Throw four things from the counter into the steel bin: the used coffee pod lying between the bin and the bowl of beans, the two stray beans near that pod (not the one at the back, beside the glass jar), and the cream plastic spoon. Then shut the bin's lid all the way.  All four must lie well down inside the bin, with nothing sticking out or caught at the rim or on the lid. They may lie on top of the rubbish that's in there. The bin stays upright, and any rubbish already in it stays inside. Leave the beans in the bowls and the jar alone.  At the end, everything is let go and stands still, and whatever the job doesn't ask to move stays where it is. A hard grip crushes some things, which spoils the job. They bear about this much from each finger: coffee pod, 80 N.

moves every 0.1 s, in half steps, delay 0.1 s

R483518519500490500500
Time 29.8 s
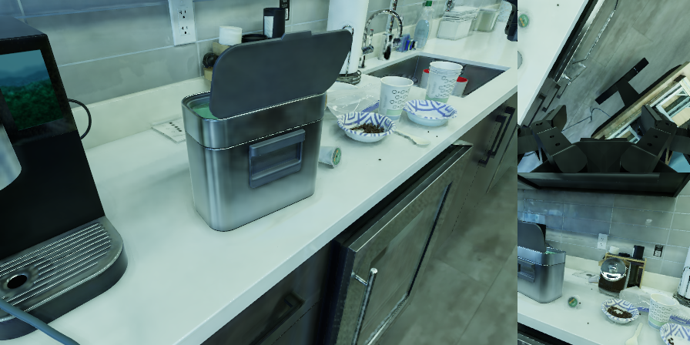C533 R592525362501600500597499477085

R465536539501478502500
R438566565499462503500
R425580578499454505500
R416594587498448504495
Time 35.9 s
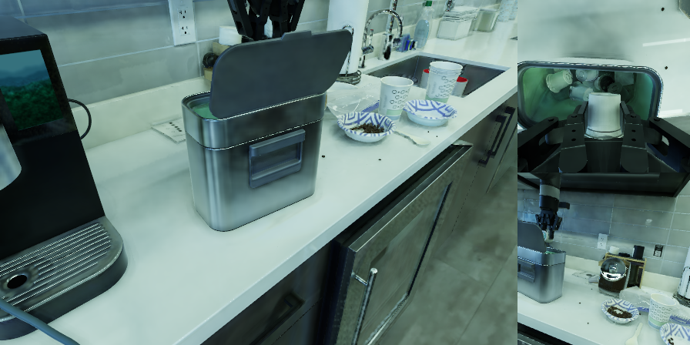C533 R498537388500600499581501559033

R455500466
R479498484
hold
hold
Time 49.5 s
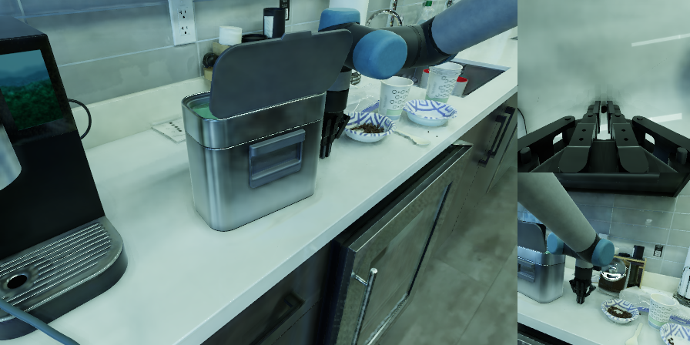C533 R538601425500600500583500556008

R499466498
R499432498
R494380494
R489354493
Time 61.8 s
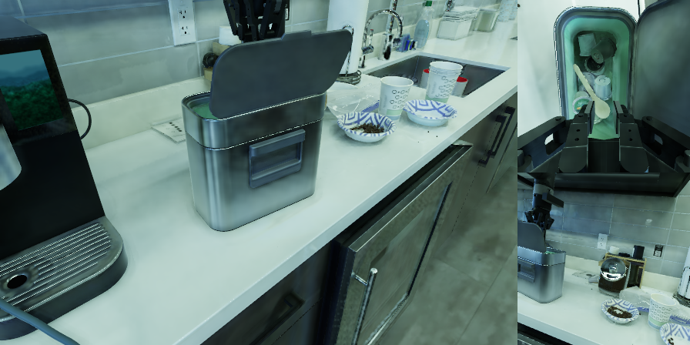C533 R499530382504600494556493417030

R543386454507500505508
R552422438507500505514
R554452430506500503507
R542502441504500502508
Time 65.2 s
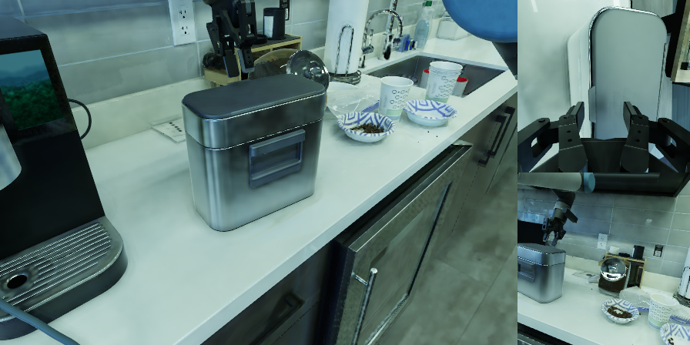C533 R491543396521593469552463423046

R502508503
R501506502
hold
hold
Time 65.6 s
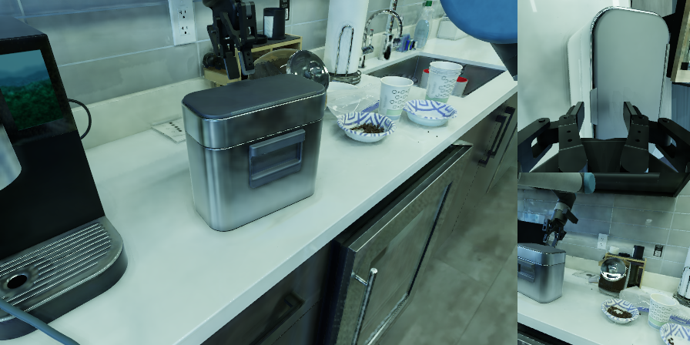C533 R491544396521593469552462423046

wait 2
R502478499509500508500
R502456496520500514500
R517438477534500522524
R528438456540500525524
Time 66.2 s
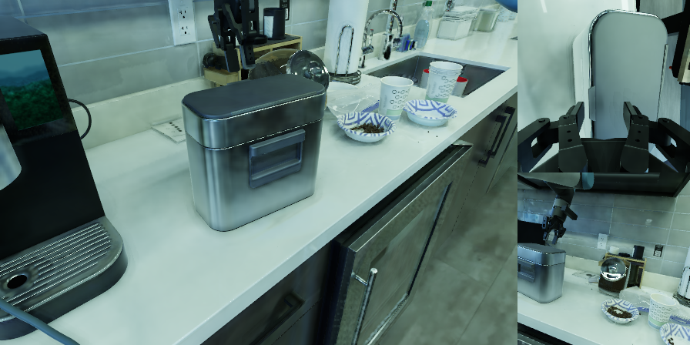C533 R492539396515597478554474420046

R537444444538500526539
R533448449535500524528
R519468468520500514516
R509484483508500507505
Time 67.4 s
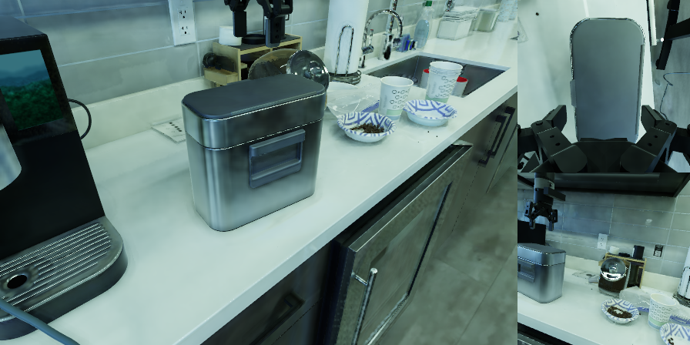C533 R498530387500600500556500417085

hold
hold
hold
hold
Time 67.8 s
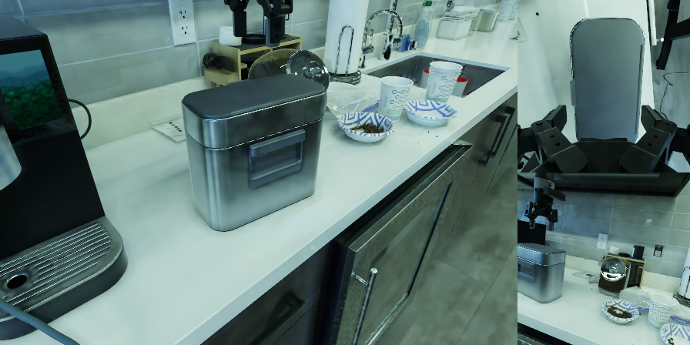C533 R498530387500600500556500417085

hold
hold
hold
hold
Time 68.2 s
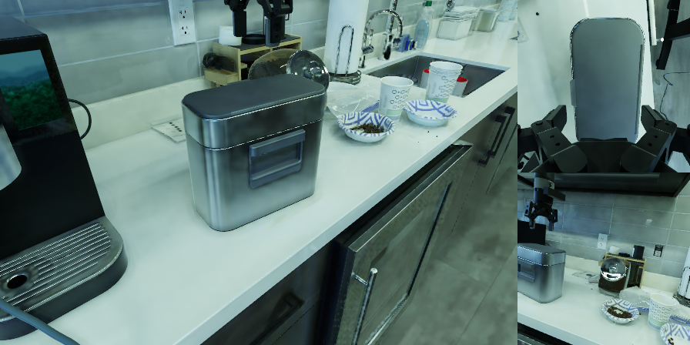C533 R498530387500600500556500417085

done
